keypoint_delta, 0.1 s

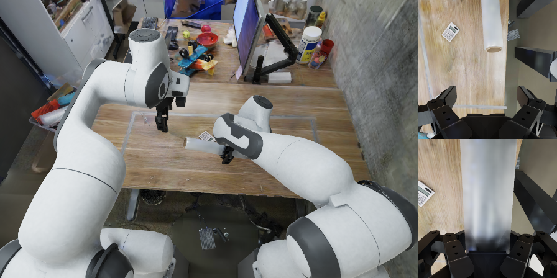R 46 867 475, -36 93 -5, 4 -4 -100, 21. L -148 646 489, -1 100 3, -6 3 -100, 85. Camera 1090, -1 85 53, 100 1 0

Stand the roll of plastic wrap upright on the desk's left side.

R506506530449471465451472506 L540501530503496492501503492
